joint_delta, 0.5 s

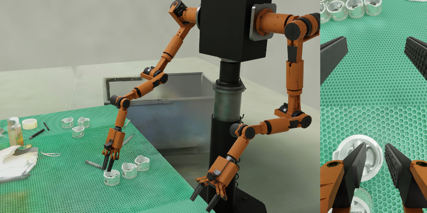R joints 133 -92 -101 -35 7 53 -3, 612 -196 72, 41 8 -91, 19 -98 0, 26. L joints -80 -88 105 -100 17 44 -21, 559 391 174, 75 0 -67, -1 -100 -1, 72. Torso joints 139. Base. Camera 1275 1103 913, -57 -75 -34, -80 60 0

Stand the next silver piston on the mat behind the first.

R458511511284490672508540 B500500500
